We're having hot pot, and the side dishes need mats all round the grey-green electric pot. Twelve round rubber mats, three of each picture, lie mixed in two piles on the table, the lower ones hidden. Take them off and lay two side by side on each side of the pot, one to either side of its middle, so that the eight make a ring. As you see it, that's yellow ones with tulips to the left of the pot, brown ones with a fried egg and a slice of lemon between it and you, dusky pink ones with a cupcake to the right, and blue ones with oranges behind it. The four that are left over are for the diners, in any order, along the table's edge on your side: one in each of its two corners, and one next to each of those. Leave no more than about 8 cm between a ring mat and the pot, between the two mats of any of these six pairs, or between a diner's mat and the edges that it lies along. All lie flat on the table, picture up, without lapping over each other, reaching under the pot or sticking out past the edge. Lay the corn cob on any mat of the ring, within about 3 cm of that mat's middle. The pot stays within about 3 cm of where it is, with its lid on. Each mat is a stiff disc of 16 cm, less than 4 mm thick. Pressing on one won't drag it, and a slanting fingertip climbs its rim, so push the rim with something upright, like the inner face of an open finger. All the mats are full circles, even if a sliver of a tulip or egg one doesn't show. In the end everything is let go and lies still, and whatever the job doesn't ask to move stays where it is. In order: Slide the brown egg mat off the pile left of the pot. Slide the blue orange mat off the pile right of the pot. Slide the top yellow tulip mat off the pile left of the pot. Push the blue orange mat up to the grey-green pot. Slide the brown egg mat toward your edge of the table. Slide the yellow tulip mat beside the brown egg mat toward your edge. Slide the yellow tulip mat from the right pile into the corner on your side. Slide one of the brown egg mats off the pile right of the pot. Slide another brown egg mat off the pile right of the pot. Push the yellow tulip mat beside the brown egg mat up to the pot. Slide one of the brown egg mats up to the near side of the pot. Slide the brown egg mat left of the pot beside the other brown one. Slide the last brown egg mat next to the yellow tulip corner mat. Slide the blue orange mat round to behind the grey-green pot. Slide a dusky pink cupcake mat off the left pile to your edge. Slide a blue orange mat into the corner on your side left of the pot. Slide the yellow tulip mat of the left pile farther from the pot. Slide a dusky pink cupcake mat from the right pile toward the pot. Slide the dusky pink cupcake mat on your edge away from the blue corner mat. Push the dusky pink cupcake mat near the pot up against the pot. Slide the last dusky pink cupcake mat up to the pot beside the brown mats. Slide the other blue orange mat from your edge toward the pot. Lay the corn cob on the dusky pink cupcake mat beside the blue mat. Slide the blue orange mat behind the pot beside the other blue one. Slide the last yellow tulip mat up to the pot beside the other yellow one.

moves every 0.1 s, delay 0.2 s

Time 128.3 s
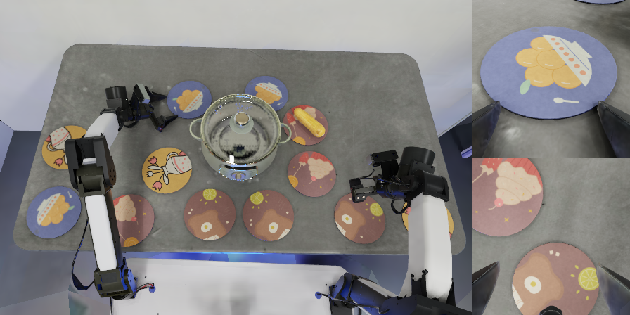C567 R596702315493594533598501518088 L452736398578544544549500413088

L527501510
L526501509
L525501509500501499500
L522502507
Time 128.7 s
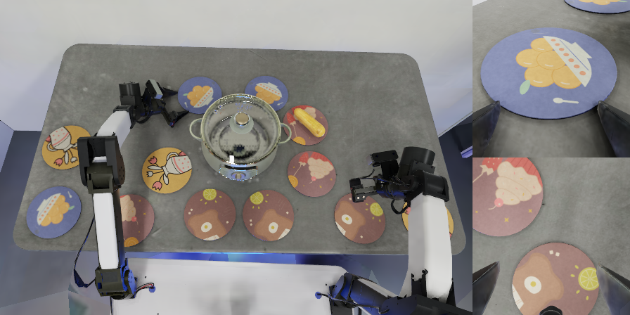C567 R596702315493594533598501518088 L461736403578543545550500413088

L520501506
L516502504499501499500
L512502502
L509502499
